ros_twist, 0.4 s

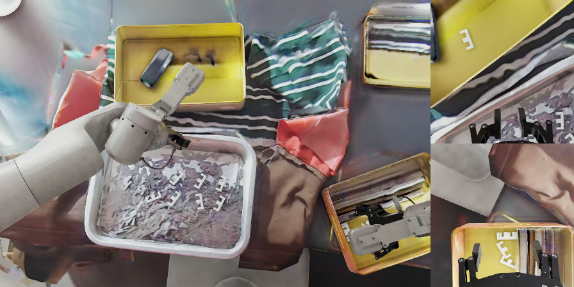R 214 -215 101, -17 37 -91, 91 41 0, 69. L 392 196 92, 25 -13 -96, -47 -88 -1, 22. Camera 186 86 1000, 21 2 -98, 8 -100 0

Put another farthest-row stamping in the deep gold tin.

right_twist: {linear: {x: 0.000, y: 0.000, z: 0.000}, angular: {x: 0.00, y: 0.00, z: 0.00}}
right_gripper: {position: 0.070}
left_twist: {linear: {x: -0.053, y: -0.003, z: -0.022}, angular: {x: 0.00, y: -0.01, z: -0.09}}
left_gripper: {position: 0.023}
